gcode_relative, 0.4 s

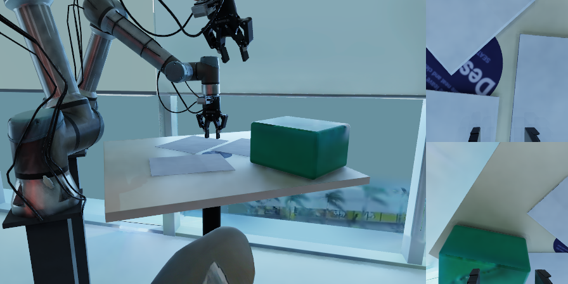R 493 -322 359, 41 20 -89, -53 84 -6, 56. L 586 98 55, 2 -3 -100, -65 76 -4, 46. Camera 131 -1109 331, 34 91 -23, 94 -35 0

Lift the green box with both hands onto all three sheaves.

T1 G91 G1 X100.2 Y-17.9 Z-48.2 A-3.8 B-3.2 C23.5 S7.5
T2 G91 G1 X43.1 Y-53.8 Z56.7 A-8.0 B2.3 C22.4 S81.5
